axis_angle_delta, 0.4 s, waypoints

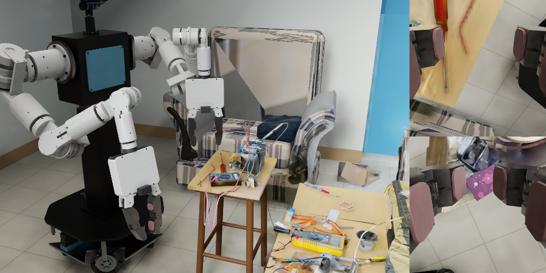R 666 -387 157, 24 -4 -97, -16 -99 0, 42. L 517 139 285, 2 3 -100, -78 -62 -3, 92. Base. Camera 1557 -1291 956, -55 76 -34, 81 59 0

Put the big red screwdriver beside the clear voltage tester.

right position: 0.0 0.0 0.0; rotation: 0.77 0.62 -0.13 0.1; gripper: 4.2
left rotation: -0.73 0.03 -0.68 0.1; gripper: 9.2
base: 2.0 0.2 -1.0
